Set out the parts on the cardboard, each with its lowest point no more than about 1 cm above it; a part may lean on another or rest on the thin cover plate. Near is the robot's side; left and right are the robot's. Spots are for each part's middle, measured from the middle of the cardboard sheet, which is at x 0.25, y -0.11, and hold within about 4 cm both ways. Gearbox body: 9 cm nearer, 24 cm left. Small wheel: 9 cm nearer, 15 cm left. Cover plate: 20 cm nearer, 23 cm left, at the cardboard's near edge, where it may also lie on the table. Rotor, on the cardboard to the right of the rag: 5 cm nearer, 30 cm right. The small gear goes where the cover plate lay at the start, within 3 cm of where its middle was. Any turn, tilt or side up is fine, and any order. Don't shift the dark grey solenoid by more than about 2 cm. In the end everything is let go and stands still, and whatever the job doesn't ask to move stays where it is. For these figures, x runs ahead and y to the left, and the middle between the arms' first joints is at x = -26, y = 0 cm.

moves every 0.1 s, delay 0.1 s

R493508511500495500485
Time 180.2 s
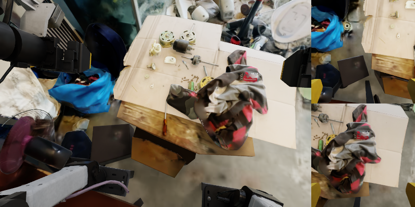C567 R569571293506586551600499490094 L435579312507589546599499487094

R487517521501489500485
R485519522500488501493
R482522524499485502500
R479522528500483502500
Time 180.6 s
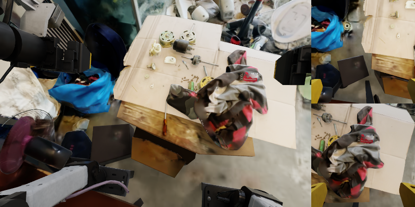C567 R567576298503585552600498498079 L435579312507589546599499487094

R478521527500483502500
R477523526500482502500
R476523528501480502500
R477521525501481502500
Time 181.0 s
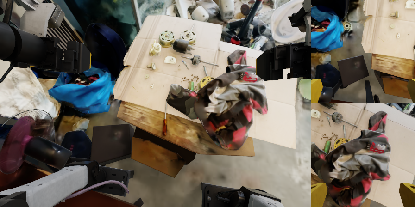C567 R562584308493585552599498517079 L435579312507589546599499487094

R476523526500481502500
R475522528501480502500
R477521526501481502500
R476519528501481502500
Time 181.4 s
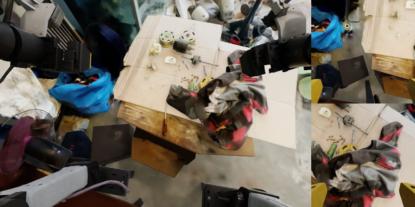C567 R557590316484585551595499532079 L435579312507589546599499487094

R475516532503479502500
R477511529504482502500
R477508531505481502500
R476506533506480502500
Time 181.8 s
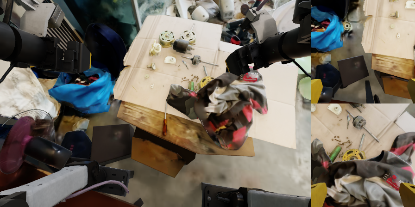C567 R552599324475586545588500548079 L435579312507589546599499487094

R477506532506481502500
R476511532505480502500
R475511533505480502500
R476509532506481502500
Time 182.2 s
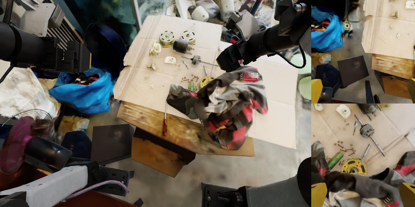C567 R546606334466585540577501564079 L435579312507589546599499487094

R475511532505480503500
R474511534505480503500
R475510531505481503500
R475514529504480503500
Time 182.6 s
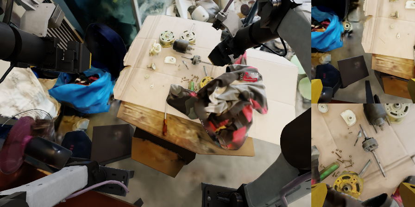C567 R541613344458584535564500577079 L435579312507589546599499487094

R475516529505479503500
R477514528505481503500
R477519524504481503500
R479519522504482503500
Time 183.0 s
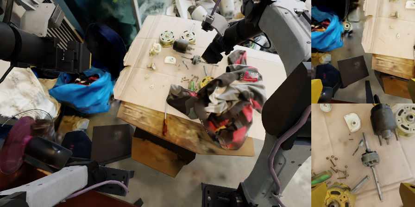C567 R537621352452584527550501587079 L435579312507589546599499487094

R481518519504483503500
R483515515503486503500
R486512511503489504500
R488509509503492504500
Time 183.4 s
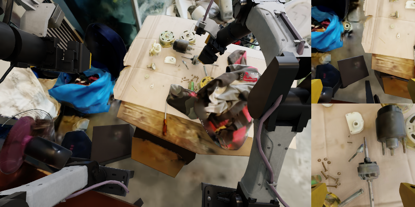C567 R534629356449583521538501592079 L435579312507589546599499487094

R489508506502494503500
R490506505502495503500
R490506505502496503500
R490506505502496503500
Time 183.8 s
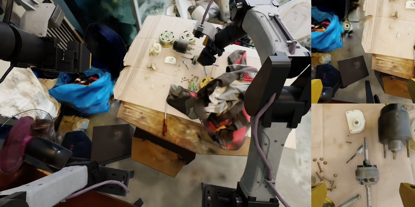C567 R534632356448583519535501594079 L435579312507589546599499487094

R490507505501497503500
R490509505500497503500
R491507505501497504500
R491503505502497504500
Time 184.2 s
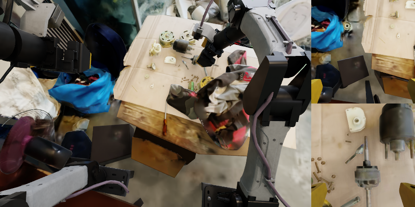C567 R533634357448583518534501594079 L435579312507589546599499487094

R491498505502497503500
R492498504502498503500
R492498504502498503500
R492499503501498503500
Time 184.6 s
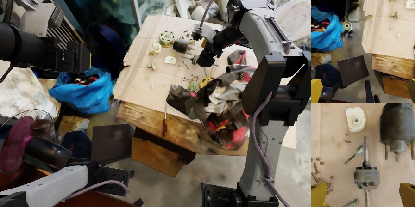C567 R533634357447583518533501594079 L435579312507589546599499487094

R492499503501498503500
R492499503501498503500
R492499503501498503500
R492499503501498503500
R492499503501498503500
R492499503501499503500
R493499502501499503500
R495499502
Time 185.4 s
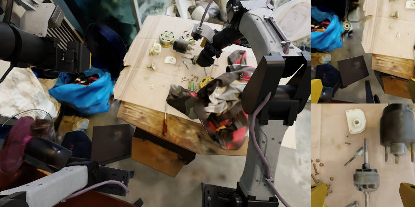C567 R532634357446583518532501595079 L435579312507589546599499487094

R497499502
R497500502
R497500502
R498500502
R498500502
R498500502
R498500502
R498500502
R498500502
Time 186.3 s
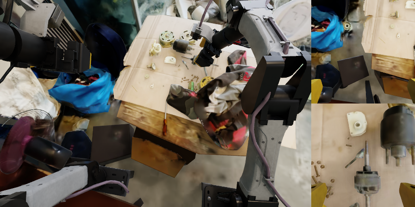C567 R532634358445582518532501595079 L435579312507589546599499487094

R498500501
hold
hold
hold
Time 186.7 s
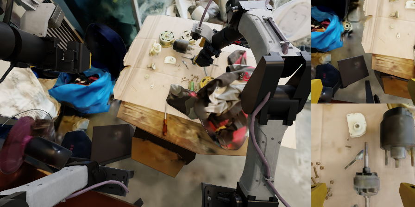C567 R531634358445581518532500595079 L435579312507589546599499487094

hold
R500511501
R500520501
R500528497
R499530492494500500500
R499527492495500500500
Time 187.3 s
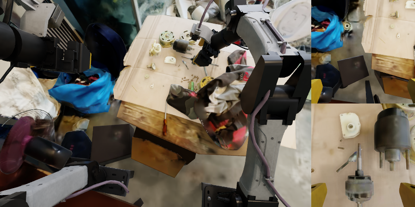C567 R531638360445581521532497595079 L435579312507589546599499487094

R500523494496500500500
R500519494496500500500
R500518494496500500500
R500518495497500500500
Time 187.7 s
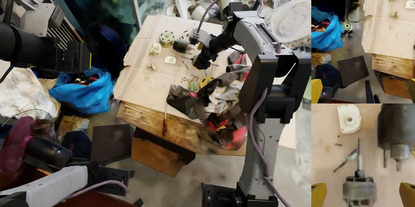C567 R531643360445581520532498595079 L435579312507589546599499487094

R500518494497500500500
R500518493496500500500
R500516492496500500500
R500513493496500500500
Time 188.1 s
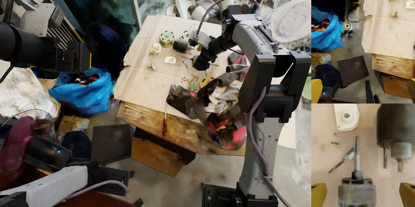C567 R531646361445581521532498595079 L435579312507589546599499487094

R500511493496500500500
R500509493496500500500
R500508493497500500500
R500506494
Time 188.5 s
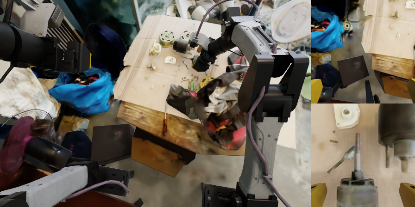C567 R531647361445581520532498595079 L435579312507589546599499487094

R500506494
R500506494
R500506494
R500506494
R500506494
R500506494
R500506494
R500506494
R500503496
R500501498
